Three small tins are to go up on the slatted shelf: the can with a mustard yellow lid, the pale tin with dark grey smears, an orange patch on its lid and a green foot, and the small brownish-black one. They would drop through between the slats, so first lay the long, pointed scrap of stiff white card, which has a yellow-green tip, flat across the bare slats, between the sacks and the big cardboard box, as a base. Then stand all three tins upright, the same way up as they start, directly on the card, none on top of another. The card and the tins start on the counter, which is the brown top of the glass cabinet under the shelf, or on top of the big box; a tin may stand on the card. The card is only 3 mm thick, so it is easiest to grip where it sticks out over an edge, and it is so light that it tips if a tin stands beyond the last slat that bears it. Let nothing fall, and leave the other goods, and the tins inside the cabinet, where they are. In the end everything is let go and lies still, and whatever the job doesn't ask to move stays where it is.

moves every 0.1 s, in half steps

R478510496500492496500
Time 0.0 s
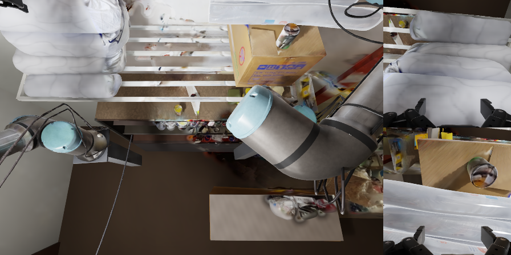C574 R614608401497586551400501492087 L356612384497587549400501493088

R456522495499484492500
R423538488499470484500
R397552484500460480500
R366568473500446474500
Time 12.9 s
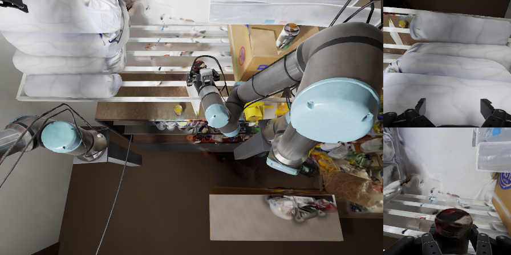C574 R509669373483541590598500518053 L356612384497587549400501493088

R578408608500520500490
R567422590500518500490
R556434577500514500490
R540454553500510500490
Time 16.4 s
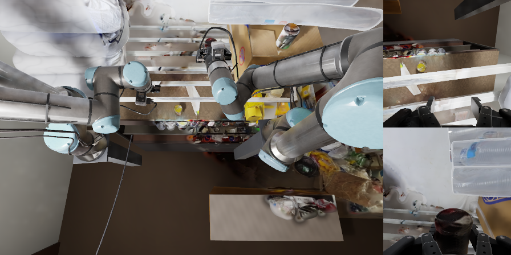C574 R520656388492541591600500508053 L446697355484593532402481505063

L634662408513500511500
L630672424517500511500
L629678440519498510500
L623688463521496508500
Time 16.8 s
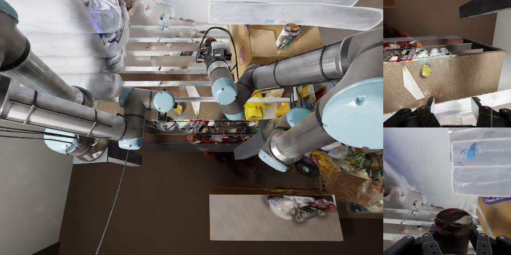C574 R520656388492541591600500508053 L462717345479590538403476504063

L618694485524496506500
L610700507526496504500
L604702524528496502500
L599704538528496500500
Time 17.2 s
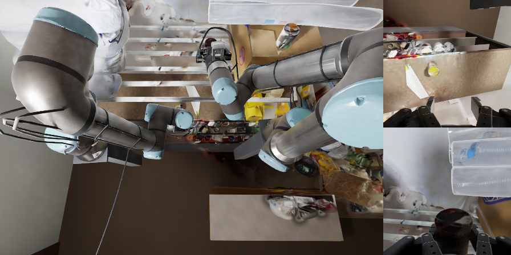C574 R520656388492541591600500508053 L476740345477585546403474500063

L595706548528496498500
L588708555528496496500
L584708561528496496500
L579708566527498494500
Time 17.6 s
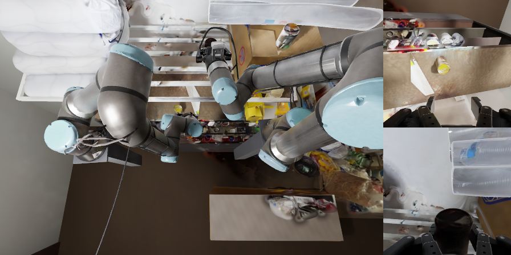C574 R520656388492541591600500508053 L488765351477580556403475495063

L577708570527498492500
L573710572527500490500
L568710574527500490500
L564710573529500488500
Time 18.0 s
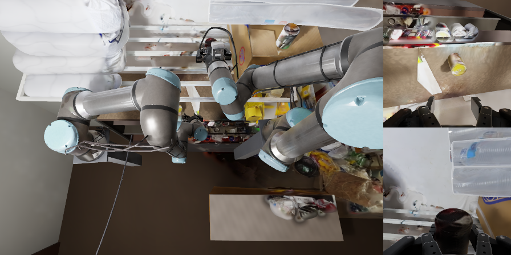C574 R520656388492541591600500508053 L497790359480574564402480492063

L562710575529500486500
L558710575529502484500
L556710575527502482500
L551702570527502482500
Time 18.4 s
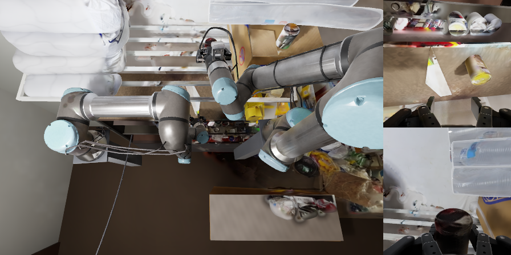C574 R520656388492541591600500508053 L505815368484567573401487491063

L545692568525502482500
L535672561523504484500
L530656554521504484500
L522630546517504485500
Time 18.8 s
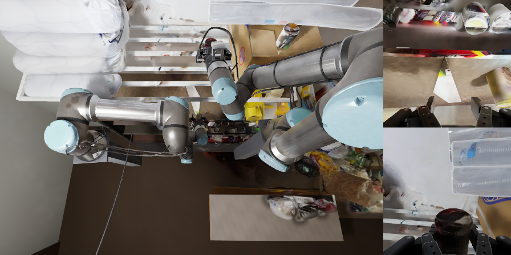C574 R520656388492541591600500508053 L510836376490560579400495491063

L515610537515502487500
L510576527511502491500
L505548516506500494500
L501526510
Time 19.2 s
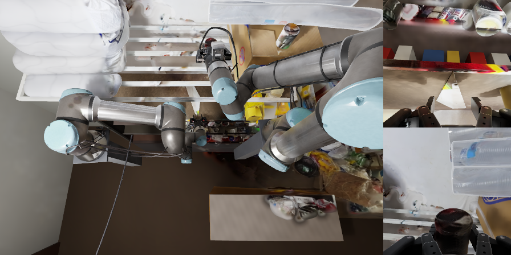C574 R520656388492541591600500508053 L512847379493557582400500492063

L500514506
L498506504
L498504502
hold
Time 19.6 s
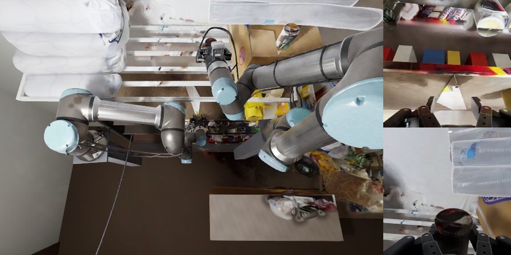C574 R520656388492541591600500508053 L512848380493556582400500492063

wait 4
L499510512
L498522522
L498532532
L497538540
